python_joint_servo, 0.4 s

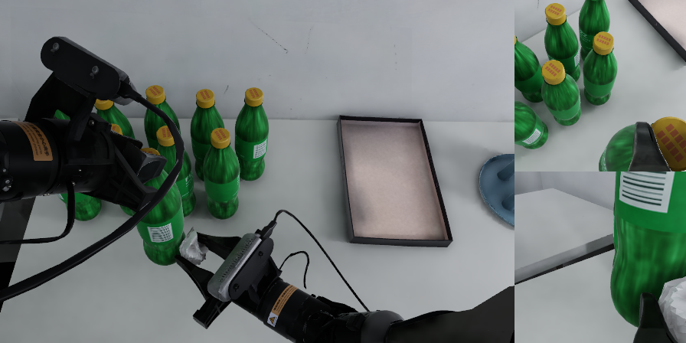R joints 55 98 -27 1 -57 0, 246 44 167, 58 80 -17, 81 -59 0, 33. L joints -37 72 -83 -2 62 0, 265 82 357, 52 -45 -72, -63 -78 3, 27. Camera 2 -8 721, 56 -6 -83, -4 -100 5
right.servo_j([0.961, 1.714, -0.474, 0.010, -1.000, -0.005])
right.gripper.move(0.033)
left.servo_j([-0.643, 1.256, -1.453, -0.034, 1.076, 0.008])
left.gripper.move(0.027)

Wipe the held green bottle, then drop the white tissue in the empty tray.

right.servo_j([0.968, 1.720, -0.460, 0.008, -0.985, -0.004])
right.gripper.move(0.027)
left.servo_j([-0.650, 1.254, -1.451, -0.039, 1.069, 0.003])
left.gripper.move(0.000)
